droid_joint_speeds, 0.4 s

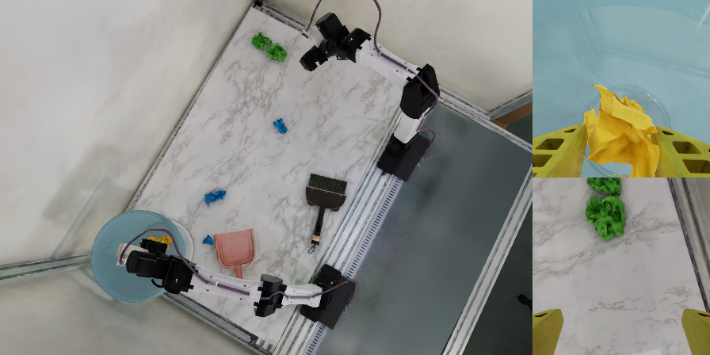R joints -14 104 86 -41 -2 -6, 444 -417 149, 48 -12 -87, -24 -97 0, 88. L joints 15 132 138 -53 -3 1, 579 458 230, 65 21 -73, 26 -96 -3, 43. Camera 282 197 1344, 7 -12 -99, -87 -49 0

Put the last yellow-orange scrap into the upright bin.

[0.00, 0.00, 0.00, 0.00, 0.00, 0.00, 0.04, -0.01, 0.42, 0.27, -0.10, 0.19, 0.00, 0.59]
